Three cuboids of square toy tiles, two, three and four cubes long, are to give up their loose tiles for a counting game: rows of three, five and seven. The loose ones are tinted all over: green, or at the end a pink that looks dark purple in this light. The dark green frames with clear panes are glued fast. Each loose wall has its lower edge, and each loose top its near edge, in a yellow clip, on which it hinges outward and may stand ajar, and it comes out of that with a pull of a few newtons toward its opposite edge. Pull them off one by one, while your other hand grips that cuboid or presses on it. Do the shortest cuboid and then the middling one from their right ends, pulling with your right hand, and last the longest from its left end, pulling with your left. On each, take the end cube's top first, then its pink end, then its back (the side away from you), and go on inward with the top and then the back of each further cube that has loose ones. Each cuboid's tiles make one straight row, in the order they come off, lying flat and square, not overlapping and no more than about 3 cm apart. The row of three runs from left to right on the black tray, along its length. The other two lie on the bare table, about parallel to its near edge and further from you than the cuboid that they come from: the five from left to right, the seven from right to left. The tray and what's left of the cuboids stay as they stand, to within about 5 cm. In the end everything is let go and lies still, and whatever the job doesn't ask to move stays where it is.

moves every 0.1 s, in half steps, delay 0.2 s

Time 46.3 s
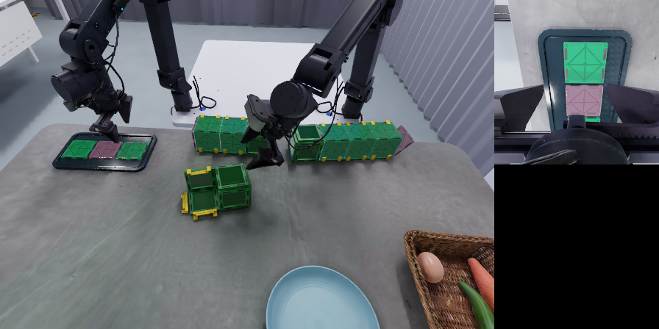C547 R408625398501600500496500400087 L499612363434575492513501401086

R554486507502506500500 L510494532498508502500
R565484509502506500500 L514496537500508502500
R575480510 L517496547500508502500
R555486511500506500500 L510494536500508502500
R553486511500506500500 L510494534498508502500
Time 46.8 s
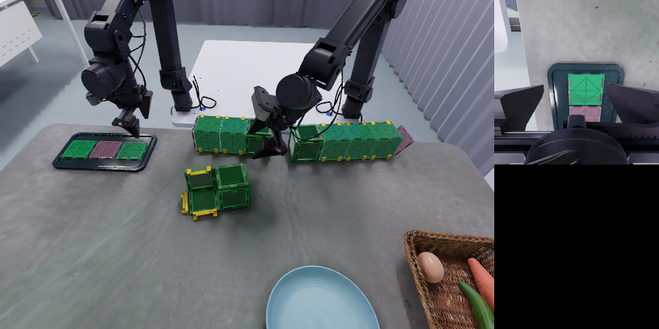C547 R426620399501600499496499400087 L503613374434575496507501400086

R563484511502506502500 L516496539500508502500
R573482510502506500500 L519496547500510502500
R551486509500508500500 L512494533500508502500
R550484507500508500500 L510496536500506500500
R563482509 L514498541500508500500
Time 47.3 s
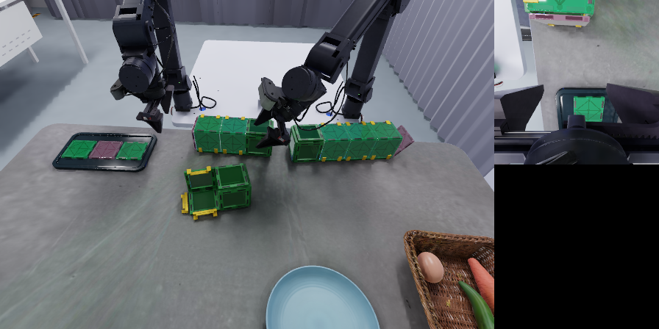C547 R441617400501600500495500400087 L507612382434575500501501400086

R575482510 L519500547500508500500
R553488509500506500500 L514500533500506500500
R550494507500508500500 L512500529500506502500
R554498507500506500500 L512500529500506502500
R554498507 L510500530500506502500
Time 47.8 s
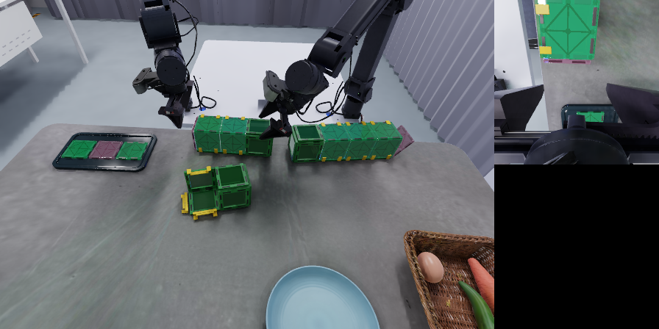C547 R455614401501600500494500400087 L510613391434575503496501400086

R546498506500506500500 L507498524
R536498504500506500500 L507498518498504502500
R528500503 L505498514
R522502503 L503498512
R520502503 L503498510500502500500
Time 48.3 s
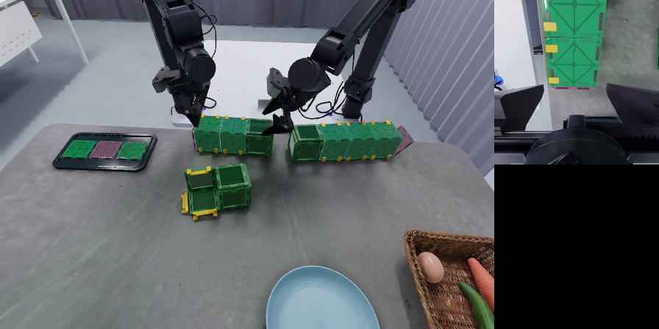C547 R465614403500600500493500400087 L512614396434575505494501400086

R518500503 L502498508
R516500501 L504498508
R514500501 L504498508500502500500
R516502503 L504498506
R510500503 L504498506
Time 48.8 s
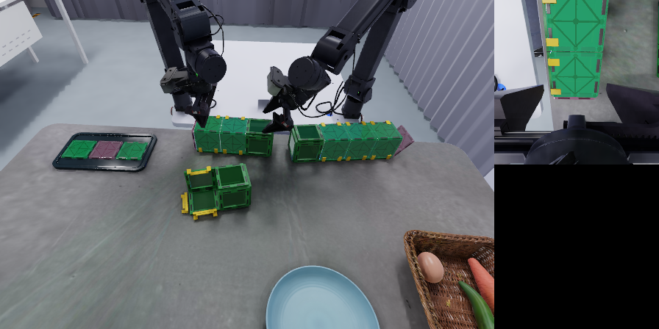C547 R470615403500600500492500400087 L512614398434575506492501400086

R504500502 L502498504
L502498504
hold
hold
hold
hold
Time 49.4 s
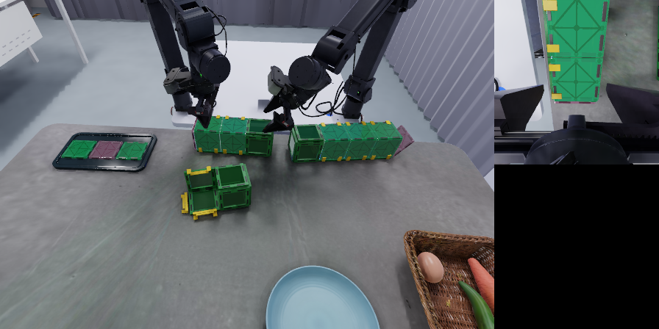C547 R472615403500600500492500400087 L513614399434575506492501400086

hold
R500504502 L498512500
R500510502 L494524500
R500516502 L492530500
R500516500 L492526498
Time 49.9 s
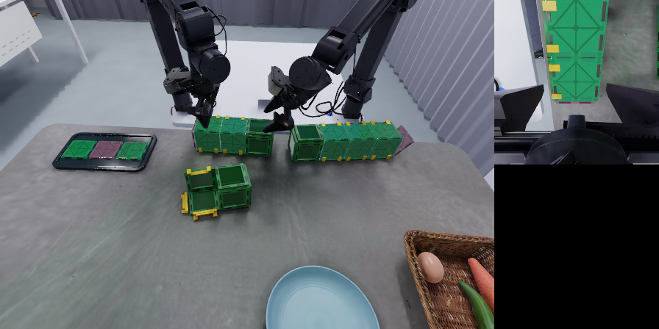C547 R472615403500600500491500400087 L513615399434575506491501400086

R502514500 L492520496
R502512500 L494514496
R500512500 L496514496
R500510500 L496514496
R500510500 L496516496
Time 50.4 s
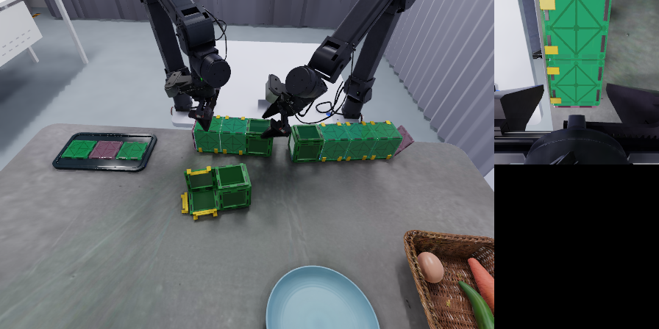C547 R472618403500600500491500400087 L512620400434575507490501400086

R500512500 L496518496
R498510500 L496512496
R498506500 L498506496
L498502496
L500502496
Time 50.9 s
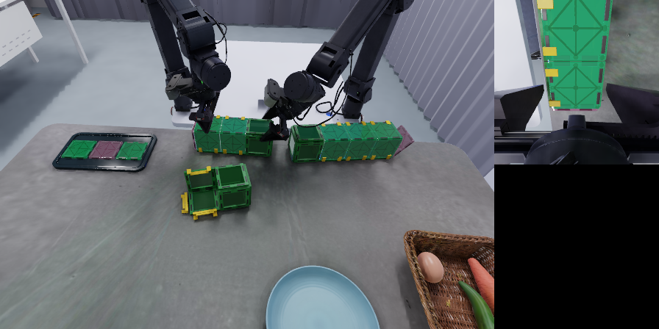C547 R472619403500600500491500400087 L511623400434575507490501401086

L500502496
L500504496
L500504496
hold
hold
hold
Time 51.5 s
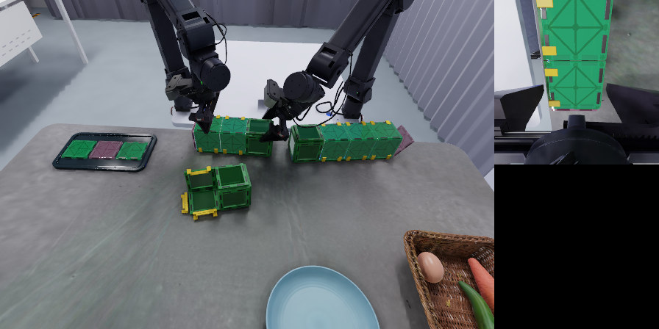C547 R472620403500600500491500400087 L511623399434575507491500400086

R500500502500500498463 L500500500500500500463
R500500502500500498463 L500500500500500500463
R500498500500500500476 L500500500500500500470
R502498500500500500481 L500500500500500500469
R500498500500500500481 L500500500500500500469
